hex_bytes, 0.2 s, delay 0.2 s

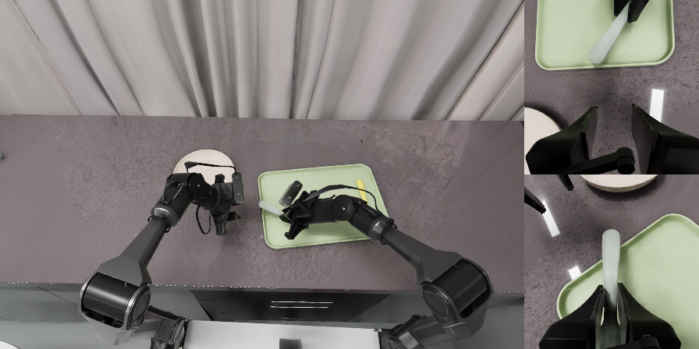R 65 809 414, -60 74 31, 50 5 86, 14. L -78 785 414, 39 90 21, 9 18 -98, 36. Camera 878, 0 83 56, 100 0 0

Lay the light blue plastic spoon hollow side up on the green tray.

8178248406C47EB951E6A7887C780D8E070183BA28
